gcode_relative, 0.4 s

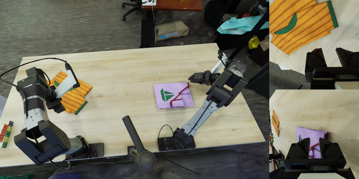R 357 -406 68, 40 69 -60, 3 -66 -75, 27. L 238 360 133, 14 7 -99, -90 -41 -16, 41. Camera -112 -20 851, 48 -3 -87, -8 -100 -1

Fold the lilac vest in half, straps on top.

T1 G91 G1 X-21.6 Y-16.2 Z35.0 A-2.8 B-4.1 C-5.7 S38.9
T2 G91 G1 X0.0 Y0.0 Z0.0 A0.0 B0.0 C0.0 S40.4
